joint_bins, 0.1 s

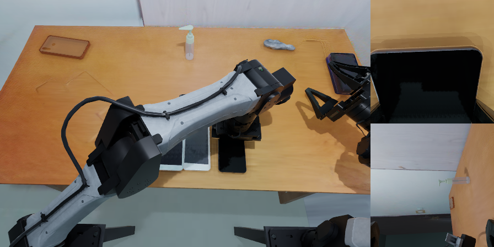R joints -30 97 26 68 -69 89, 358 -326 158, 78 63 -2, -3 1 -100, 94. L joints -58 149 139 -78 0 -54, 269 -129 20, 2 -2 -100, -7 -100 2, 74. Camera 49 -1 554, 43 0 -90, 1 -100 0

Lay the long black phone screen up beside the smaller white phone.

128 128 128 128 128 128 244 128 128 125 130 128 128 153
